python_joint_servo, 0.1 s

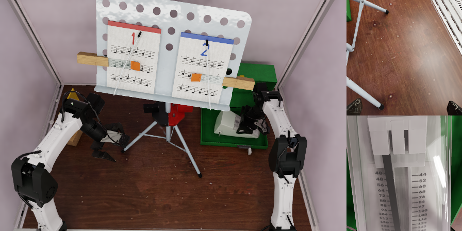R joints 3 138 126 -74 -20 109, 483 -322 67, 5 33 -94, -97 26 4, 75. L joints -19 108 104 -87 40 91, 294 186 206, -23 -60 -76, -94 34 1, 94. Camera -123 -12 1113, 53 0 -85, 1 -100 1
right.servo_j([0.052, 2.409, 2.204, -1.288, -0.345, 1.899])
right.gripper.move(0.075)
left.servo_j([-0.335, 1.881, 1.822, -1.522, 0.701, 1.592])
left.gripper.move(0.094)

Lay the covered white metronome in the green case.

right.servo_j([0.054, 2.401, 2.186, -1.257, -0.327, 1.900])
right.gripper.move(0.095)
left.gripper.move(0.095)
